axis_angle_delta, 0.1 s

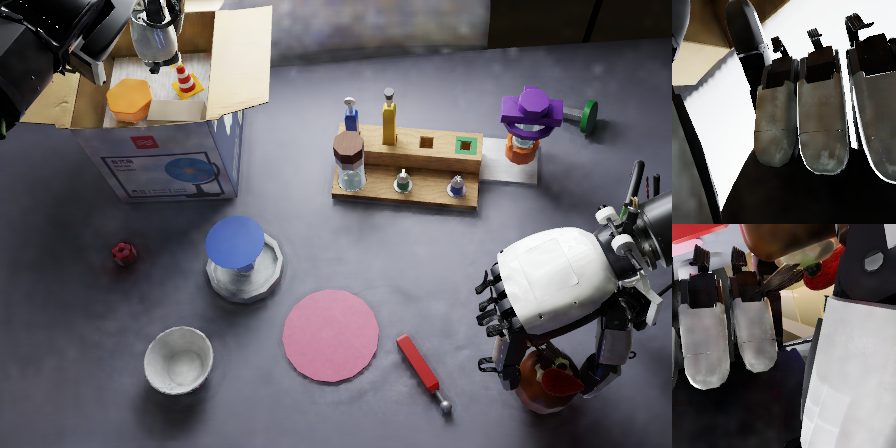R 325 -153 37, -84 7 -54, -7 -100 -1, 50, tips 39 108 69, 43 33 75, 22 73 5, 37 71 -9, 48 71 -25. L 643 212 167, 1 -53 -85, 100 2 0, 25, tips 45 -96 69, 44 -46 72, 22 -72 11, 34 -72 -3, 47 -70 -18. Camera 136 -7 712, 47 7 -88, 1 -100 -8

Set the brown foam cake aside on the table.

right position: 0.2 0.2 -0.6; rotation: 0.04 0.39 0.92 1.5; gripper: 3.7
left position: 0.0 0.0 0.0; gripper: 3.0; thumb: 0.0 0.1 0.0; index: 0.0 -0.1 0.0
